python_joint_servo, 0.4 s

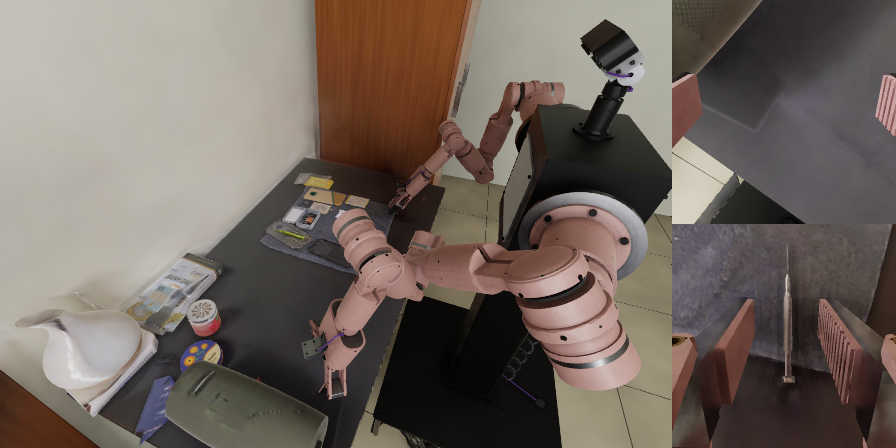R joints -90 80 88 -141 15 105 17, 366 -272 30, 52 12 -85, 21 -98 -1, 34. L joints -137 -121 59 -137 57 135 9, 335 451 130, 30 3 -95, 62 -77 17, 81. Camera 178 738 759, 30 -72 -63, -92 -38 0
right.servo_j([-1.564, 1.399, 1.538, -2.465, 0.254, 1.837, 0.302])
right.gripper.move(0.034)
left.servo_j([-2.390, -2.113, 1.031, -2.395, 0.994, 2.354, 0.163])
left.gripper.move(0.081)

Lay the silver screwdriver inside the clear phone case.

right.servo_j([-1.558, 1.382, 1.518, -2.455, 0.254, 1.826, 0.316])
right.gripper.move(0.018)
